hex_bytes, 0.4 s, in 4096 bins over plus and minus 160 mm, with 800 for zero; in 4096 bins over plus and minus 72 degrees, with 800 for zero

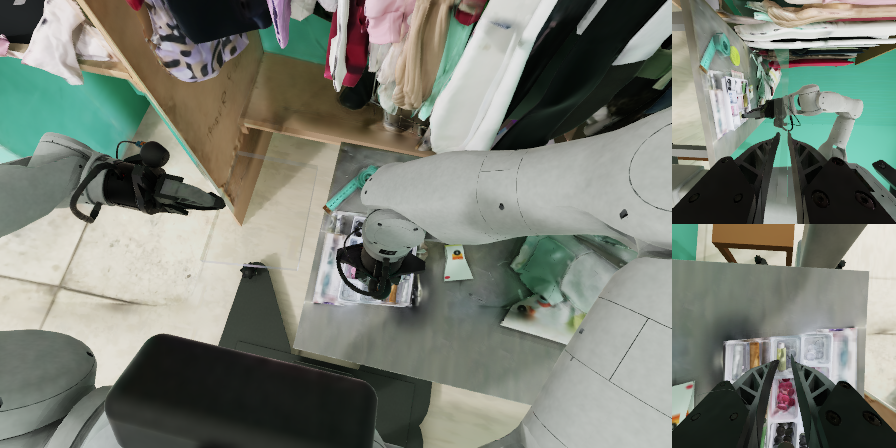R 72 733 135, -3 97 -23, -99 0 16, 21. L -185 566 233, 98 7 -19, 7 -100 -1, 15. Camera 767, 0 94 33, 100 0 0

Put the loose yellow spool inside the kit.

8627F96C58189DA7D1CEF800800800800800800FFF
